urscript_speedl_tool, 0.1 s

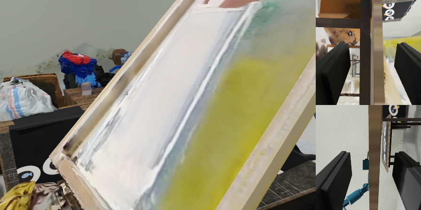R 203 659 1538, 40 0 -92, 1 100 0, 36. L 707 665 1002, -48 0 -88, 0 -100 0, 40. Camera 1394, 0 34 94, 100 0 0

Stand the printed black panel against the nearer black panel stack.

speedl(in_tool([0.006, 0.001, 0.017, 0.00, 0.00, 0.00]), a=5) # right
rq_move(130) # right
speedl(in_tool([-0.007, 0.000, 0.008, 0.00, 0.00, 0.00]), a=5) # left
rq_move(115) # left
